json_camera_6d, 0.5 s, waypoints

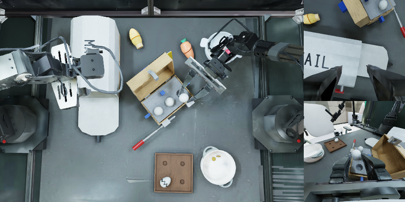R 108 -14 733, -66 74 15, -75 -66 1, 30. L -181 -52 621, 29 6 96, 18 98 -12, 41. Camera 851, 1 -11 -99
{"right": {"position": [0.108, -0.014, 0.733], "rotation": [-0.105, 0.105, -0.989, -0.747, -0.665, 0.009], "gripper": 0.030}, "left": {"position": [-0.181, -0.052, 0.621], "rotation": [0.941, -0.206, -0.268, 0.180, 0.976, -0.119], "gripper": 0.041}}

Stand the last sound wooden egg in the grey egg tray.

{"right": {"position": [0.106, -0.034, 0.752], "rotation": [-0.123, 0.030, -0.992, -0.706, -0.705, 0.066], "gripper": 0.000}, "left": {"position": [-0.181, -0.052, 0.621], "rotation": [0.943, -0.202, -0.266, 0.176, 0.977, -0.117], "gripper": 0.042}}
